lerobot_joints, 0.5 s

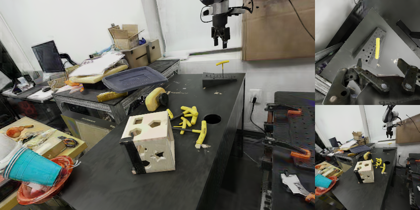R joints -29 23 -18 -108 10 132 -93, 447 -452 203, 2 -1 -100, -65 76 -2, 88. Camera 236 539 440, 53 -71 -47, -85 -48 -22
{"j1.pos": -29.1, "j2.pos": 22.8, "j3.pos": -17.6, "j4.pos": -108.0, "j5.pos": 10.3, "j6.pos": 131.6, "j7.pos": -93.5, "grip.pos": 100}

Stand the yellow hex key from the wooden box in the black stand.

{"j1.pos": -28.5, "j2.pos": 22.6, "j3.pos": -18.4, "j4.pos": -107.3, "j5.pos": 8.0, "j6.pos": 129.1, "j7.pos": -91.7, "grip.pos": 100}
